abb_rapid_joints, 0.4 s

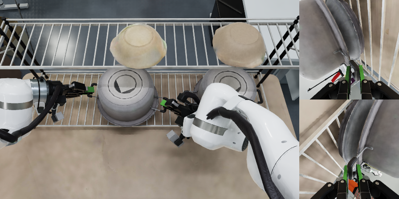R joints 57 8 -26 -127 136 160 112, 552 -52 110, 57 64 -51, 12 55 82, 20. L joints -29 13 32 -124 -84 118 -122, 612 255 114, 29 -81 -51, 11 55 -82, 19. Camera 150 3 904, 47 1 -88, 1 -100 -1
T_ROB_R: MoveAbsJ [57.3,8.4,-25.5,-127.2,136.4,159.6,112.4], vmax, fine, tool0;
T_ROB_R: g_MoveTo 19.6;
T_ROB_L: MoveAbsJ [-28.9,13.4,31.9,-123.6,-84.4,117.8,-121.8], vmax, fine, tool0;
T_ROB_L: g_MoveTo 19.1;

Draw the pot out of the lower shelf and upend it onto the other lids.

T_ROB_R: MoveAbsJ [55.4,11.9,-26.0,-126.2,135.2,155.2,113.1], vmax, fine, tool0;
T_ROB_R: g_MoveTo 0.0;
T_ROB_L: MoveAbsJ [-28.6,18.5,30.6,-120.1,-87.6,117.6,-120.6], vmax, fine, tool0;
T_ROB_L: g_MoveTo 0.0;
